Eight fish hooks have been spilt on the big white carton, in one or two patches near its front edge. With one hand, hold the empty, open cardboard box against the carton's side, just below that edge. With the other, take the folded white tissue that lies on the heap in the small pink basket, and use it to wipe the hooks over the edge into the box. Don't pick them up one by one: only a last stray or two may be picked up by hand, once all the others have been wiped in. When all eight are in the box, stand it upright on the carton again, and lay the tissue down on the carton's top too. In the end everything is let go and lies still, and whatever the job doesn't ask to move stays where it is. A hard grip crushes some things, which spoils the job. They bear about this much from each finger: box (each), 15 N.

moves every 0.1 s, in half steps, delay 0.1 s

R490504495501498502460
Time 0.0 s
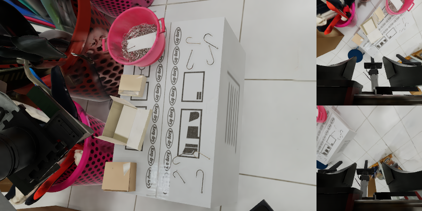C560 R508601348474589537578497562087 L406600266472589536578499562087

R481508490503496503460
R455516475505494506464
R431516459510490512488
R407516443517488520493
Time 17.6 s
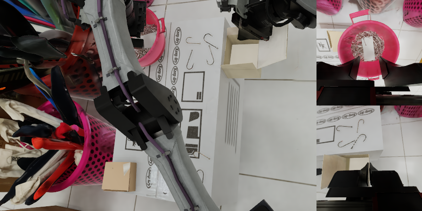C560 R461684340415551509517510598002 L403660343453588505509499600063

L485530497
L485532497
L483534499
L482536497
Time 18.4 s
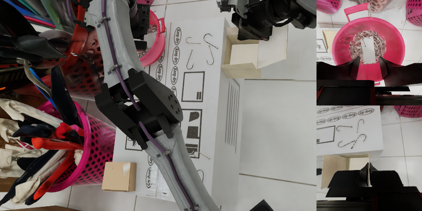C560 R461684340415551509517510598002 L403664343453588504509500600063

L482512497
L483512496
L486512496
L490510495
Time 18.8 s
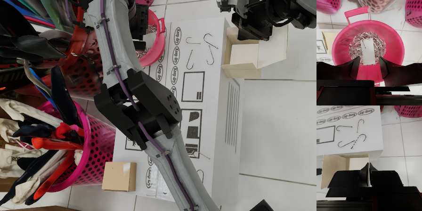C560 R461684340415551509517510598002 L402665343453588504508499600063

L495504497
L496504498
L496504498
L497504497
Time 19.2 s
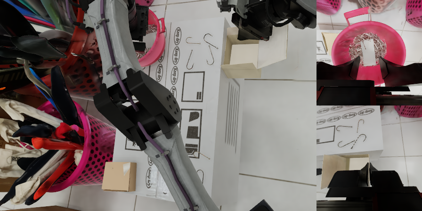C560 R461684340415551509517510598002 L402665343453588504509500600063

L497504497
L497502497
L497502497
L497502497
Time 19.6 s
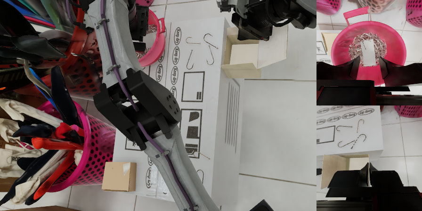C560 R461684340415551509517510598002 L402666343453588504509500600063

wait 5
L497500497498500501484
L497500497500500500484
L500502497500500500488
L503504497
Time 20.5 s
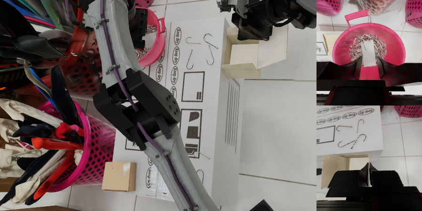C560 R461684340415551509517510598002 L401665343452587504509500600048

L503502497
L503502497
L503500497499498498460
L503500497499498498460
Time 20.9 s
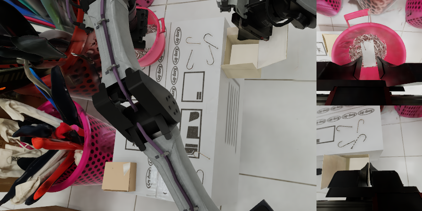C560 R461684340415551509517510598002 L401665343451587505509500600044

L505504496499500496460
L504504499500500497460
L504504499500500497460
L506504498
